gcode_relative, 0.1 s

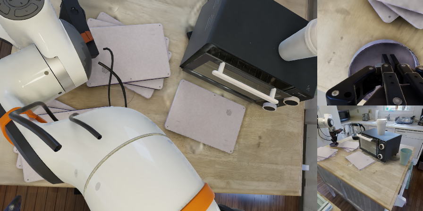R 628 309 23, -3 0 -100, -92 -38 2, 7. Camera 454 202 735, 7 -26 -96, -3 -97 26

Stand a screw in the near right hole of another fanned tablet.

G91 G1 X0.2 Y0.1 Z-0.4 A0.0 B0.0 C0.0 S8.1
